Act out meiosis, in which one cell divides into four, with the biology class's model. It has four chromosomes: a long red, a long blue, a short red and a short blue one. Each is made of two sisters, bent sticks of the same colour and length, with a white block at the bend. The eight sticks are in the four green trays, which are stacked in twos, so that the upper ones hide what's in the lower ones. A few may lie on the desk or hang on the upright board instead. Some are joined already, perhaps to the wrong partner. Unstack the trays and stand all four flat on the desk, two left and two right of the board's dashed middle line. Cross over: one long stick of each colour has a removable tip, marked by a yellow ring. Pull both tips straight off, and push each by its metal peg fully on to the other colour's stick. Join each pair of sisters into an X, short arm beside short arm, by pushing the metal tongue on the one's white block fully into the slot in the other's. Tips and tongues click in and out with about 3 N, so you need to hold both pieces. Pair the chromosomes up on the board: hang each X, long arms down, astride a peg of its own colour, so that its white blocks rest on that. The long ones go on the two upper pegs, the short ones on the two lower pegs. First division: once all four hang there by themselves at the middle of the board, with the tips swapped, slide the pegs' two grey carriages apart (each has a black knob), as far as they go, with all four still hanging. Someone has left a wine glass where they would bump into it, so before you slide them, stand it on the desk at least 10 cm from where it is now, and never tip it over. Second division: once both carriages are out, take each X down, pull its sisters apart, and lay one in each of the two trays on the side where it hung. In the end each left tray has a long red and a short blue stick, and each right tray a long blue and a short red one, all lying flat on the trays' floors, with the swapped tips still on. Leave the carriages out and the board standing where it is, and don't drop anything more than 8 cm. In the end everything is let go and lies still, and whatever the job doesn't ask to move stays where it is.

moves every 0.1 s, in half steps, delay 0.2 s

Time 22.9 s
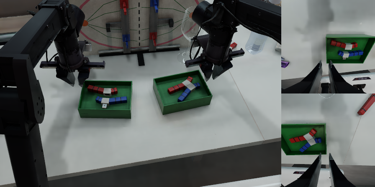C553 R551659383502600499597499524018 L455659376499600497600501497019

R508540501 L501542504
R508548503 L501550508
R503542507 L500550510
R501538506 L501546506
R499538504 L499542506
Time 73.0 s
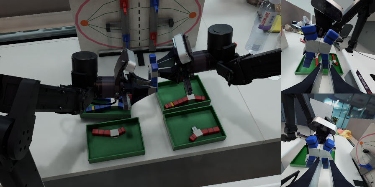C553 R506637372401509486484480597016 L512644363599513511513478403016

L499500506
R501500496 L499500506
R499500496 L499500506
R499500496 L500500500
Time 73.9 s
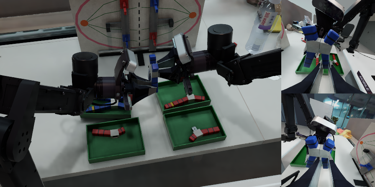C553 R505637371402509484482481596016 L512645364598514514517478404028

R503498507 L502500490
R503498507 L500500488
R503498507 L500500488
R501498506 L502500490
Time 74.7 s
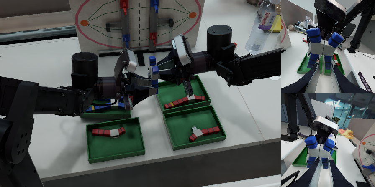C553 R506637370402509483482481596016 L510644364598514515518479404029

R499498506 L484504485496506499500
R499498504 L502480498509508506539
L500452512522510514540
L499444518528510517525
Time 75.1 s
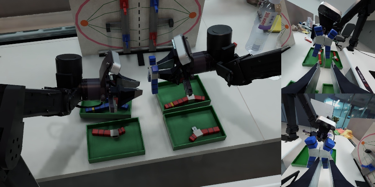C553 R505637371402509484483481597016 L503643363598515515517481403043

L496456513523508518506
L497478508514506515500
L498490502507504509500
hold
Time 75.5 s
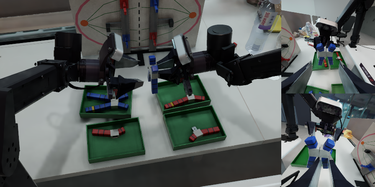C553 R505637371402509485483480597016 L502632367597522513513500401068

L501504496
L500502498
L500502498
hold
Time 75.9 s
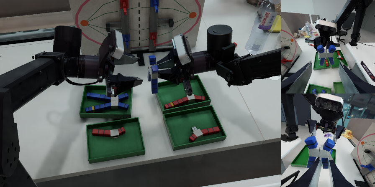C553 R505637371402509485483480597016 L502632367596524513512502401068

hold
hold
hold
L520502501505492495500
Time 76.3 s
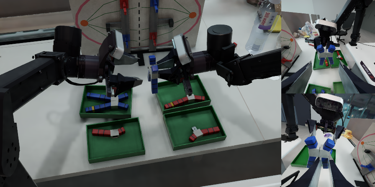C553 R505637371402509485483480597016 L502632367596524512512501401068

L538504502510484490500
L547494508510486491500
L546484516505490495500
L526490513
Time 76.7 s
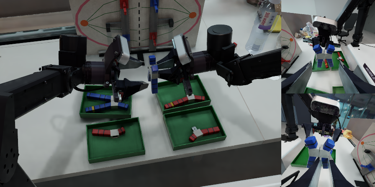C553 R505637371402509485483480597016 L508634367596521518518504402068

L509498508
L499498506
L499496504
L499498504502500500460
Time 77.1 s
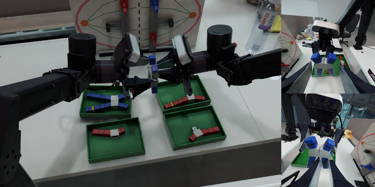C553 R505637371402509485483480597016 L511633368596520520519504402068

L499498504502500500460
L500500502500500500460
L500502500502500500460
L500502500502498500460
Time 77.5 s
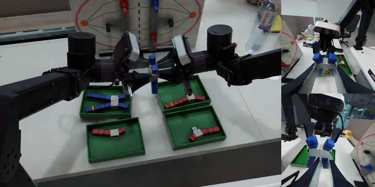C553 R505637371402509485483479596016 L511632368596520520519504402042

L500502502502498500460
hold
hold
hold
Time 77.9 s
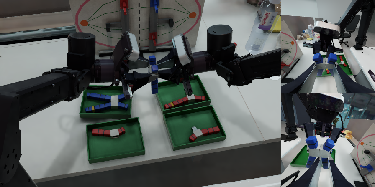C553 R505637371402509485483479596016 L511632368596519520520504402042

hold
hold
hold
R500500500498500500514
R500500500498500500514
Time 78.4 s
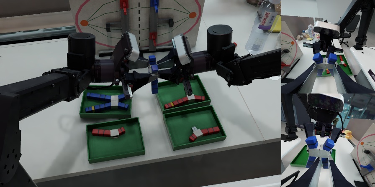C553 R505637371402509485483480596016 L511633368596519520520504402042

R500500500502498500511
R499498494506496501500 L500496498
R499498494506496503500 L500496498
R499498494504496503500 L500496498
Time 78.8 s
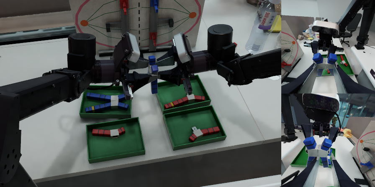C553 R506638372401510486485482597028 L511633369596520521521505402041

R499498494 L500496498
R499500494
R501500496
R534502502498498500500
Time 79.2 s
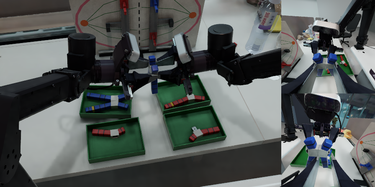C553 R506637372401509486484480597028 L511633368596520521520505402041

R567504509494500497500
R569512514468512486500
R550526517441524476500 L503496496
R530538513411536464500 L503496496
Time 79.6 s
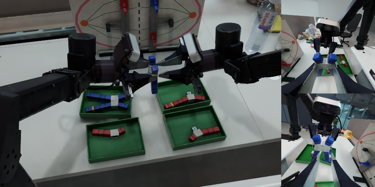C553 R515637372402510485484491598028 L511633369595520522521504402041

R522546516396544458500 L503498496
R519550518390552455500 L503496496
R520552516390554453500 L503496496
R520550516395558452500 L501498496
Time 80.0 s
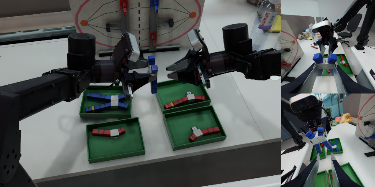C553 R518642373403525494506543590028 L511633369595520522521504402041

R522552514399562450500
R525552510403566451500
R529550509407568450500
R529550509413572449500
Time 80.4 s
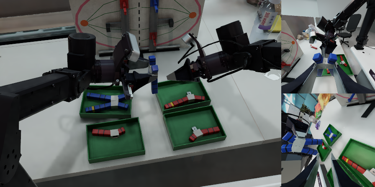C553 R520649374413550501546579541028 L511633368596520521520504402041

R531554507418574445500
R534558506425576442500
R535554506431578442500
R538552504439580439500
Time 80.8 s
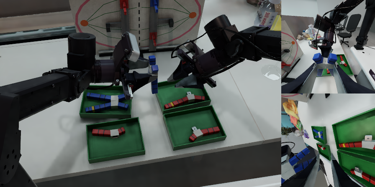C553 R523656375433574502572566477028 L511633368596520521520504402041

R540552503446582438500
R540550501454582435500
R542548501462580435500
R540536501473564443500
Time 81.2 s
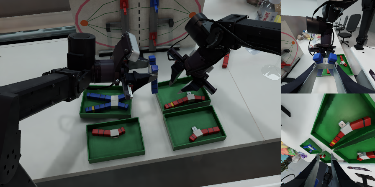C553 R525663376461592497565525428028 L511633368596520521520504402041

R540528501481550454500
R535518500491530470500
R529510499497516479500
R524506502500506486500
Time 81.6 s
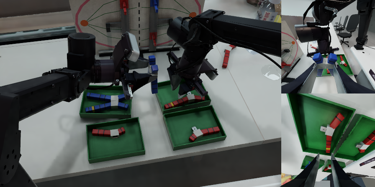C553 R527668375482598493543501410028 L511633368596520521520504402041

R524506504500504488500
R524506504500504488500
R524506502500504488500
R518504503502502490500
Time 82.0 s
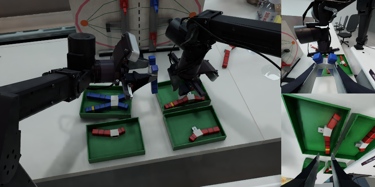C553 R528668375484598493541500409028 L511633368596520521520504402041

R512504502
R506502501
hold
hold
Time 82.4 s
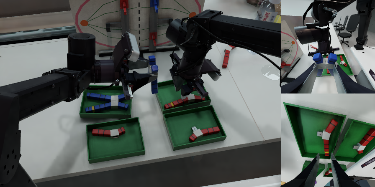C553 R530668376488599494541499409028 L511633368596520521520504402041

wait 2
R504518501 L482520544494462511490
R506538503 L463540587490424521490
R504542503500500502500 L450550617490396521490
R499538506 L445550622493388515490
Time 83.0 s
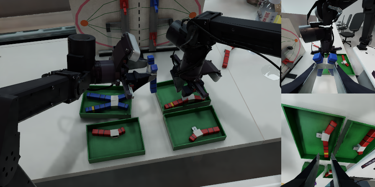C553 R531672375489599493540498408028 L508636375588527539539504408041

R495532505 L443546622499386504490
R496532501 L437548619505384497490
R496518501 L434542613510386490490
R496506501 L435530609519390485490
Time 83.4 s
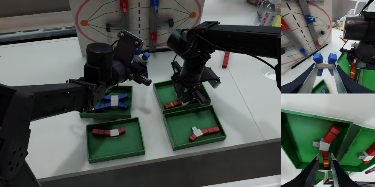C553 R532679376489599493539498408028 L498650399535534588592507461041

R496500501502498502471 L448512578519416485490
R498500502500498502471 L461504548516442489490
R498500500500498502485 L478494523511470494490
R496500499500498502485 L486494508507486497490
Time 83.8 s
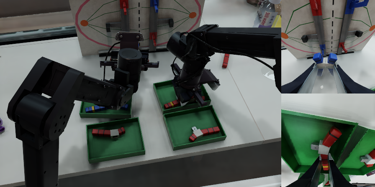C553 R532680376489599493540498408015 L491654412495525597600503504041

R496466499500498502485 L491496503502492498490
R498434500 L493496503502494498490
R500438500 L493498503
R503458496 L494498501
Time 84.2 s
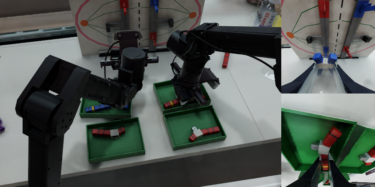C553 R531675376488599493540498409016 L490653413491523597600501509041

R503482494 L496498501
R501488496
R498490500
R498490502
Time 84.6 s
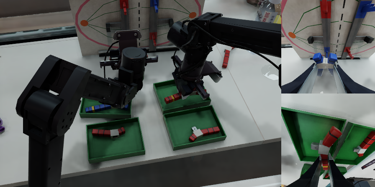C553 R532671376489599492540498409016 L490653413489523597599501511041

R498490502
R498492500
R500496500
hold
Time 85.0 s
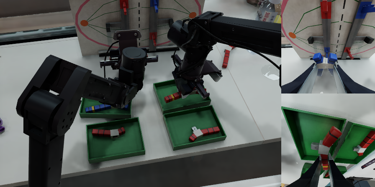C553 R531670376488599493540498409016 L490653413489523597599501511041

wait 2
L499496516
L499492530504500501490
L496496538
L495500540
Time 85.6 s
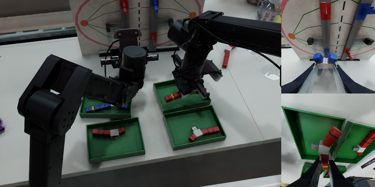C553 R531670376488599493540498409016 L490652416489521597599500511041

L497500542
L497502540
L498508524
L499508508
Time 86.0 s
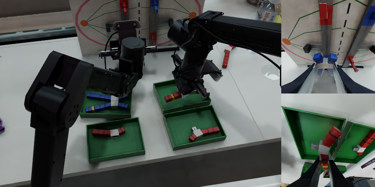C553 R531670376488599493541498409016 L489651424488520597599500512041

L502506500
L504504501
L502504500
hold
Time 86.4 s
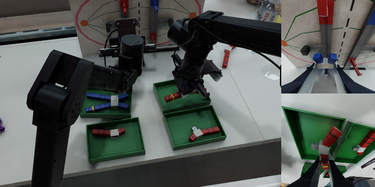C553 R531670376488599493541498409016 L489652425489521597599500512041

hold
hold
hold
L500510500502500500490
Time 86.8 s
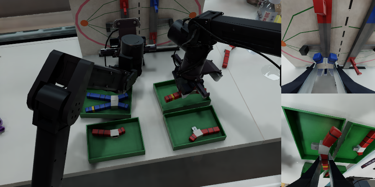C553 R531670376488599493541498409016 L489652425489521597599501511041

L500518500
L500524500
L498524500
L498512500
hold
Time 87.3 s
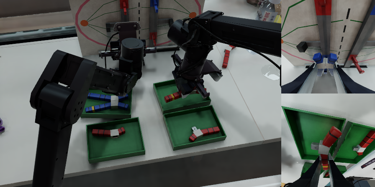C553 R531670376488599493541498409016 L489656425489521597599501511041

L500500500502500498525
L500500500502500498525
L500500500502500500521
L500504498
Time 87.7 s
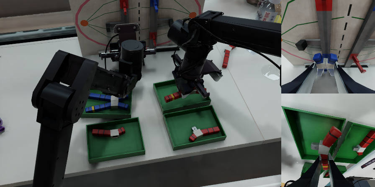C553 R531670376488599493541498409016 L489656425489520597599501511061

L500506498
hold
hold
hold
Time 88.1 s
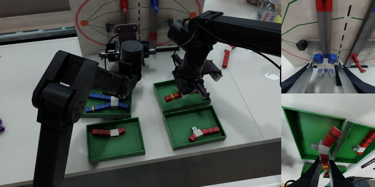C553 R531670376488599493541498409016 L489656425489520597599501511065

hold
L503502470
L506502440
R488488498511472520490 L510492431502510498466
R476476498522442540490 L509478437505518495466
R465468500534424552490 L509478445505534497479
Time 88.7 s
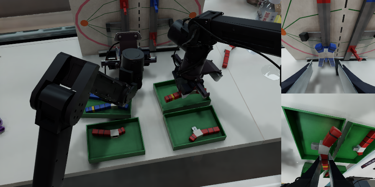C553 R531669375485599493545501411016 L490659415491522597600503508052

R463468504542420554490 L512480451505546497500
R461468501548418551490 L518480454506556499500
R459466503554418550490 L518480452508558499500
R459464503563420549490 L521482451510560500500
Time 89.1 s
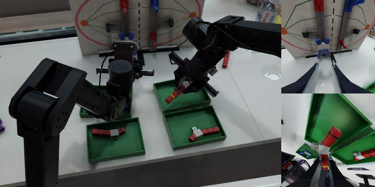C553 R525663374452588501576542450016 L491657404521520596598500478031

R461464501569422548490 L521482451512562500500
R461460501577424548490 L519482448514562500500
R459458501581426546490 L519480446514562500500
R459456501588428545490 L520480445516562501500
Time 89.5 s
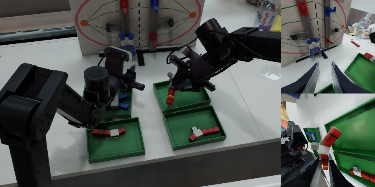C553 R519657374428569504569571510016 L494656395555515582583502444031

R461456501592430546490 L520482443518562501500
R464454500596434545490 L518484442518562499500
R464454498600438545490 L516490440518562501500
R465458494604442544490 L514490442518562499500
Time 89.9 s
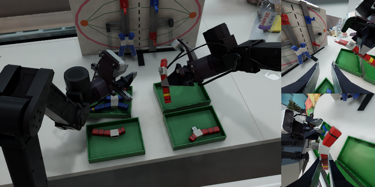C553 R514651374413549502538566565016 L496653386579508560560507420031

R467460492606444544490 L514490442520562499500
R471460493604450542490 L511494449516552499500
R473462493600456541490 L507494457514542500500
R481474493572468531490 L504498474508524499500
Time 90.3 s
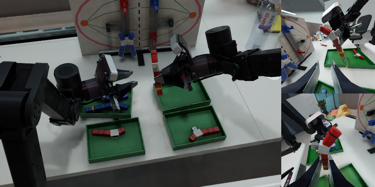C553 R508644373403525494498517599016 L499651376596502528527517405031

R489482494547478520490 L502500488502512500500
R494488497525488510490 L499502496
R496494497511494506490
R496500497
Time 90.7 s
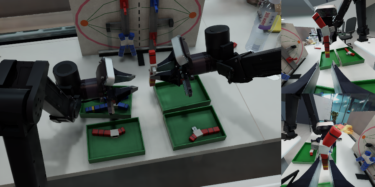C553 R506641372402516487484482597016 L499651373598501518517521404031

hold
hold
hold
hold
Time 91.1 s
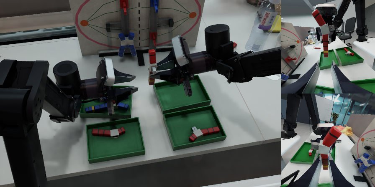C553 R506640372402515487484480597016 L499651373598501517517520404031

hold
hold
hold
hold
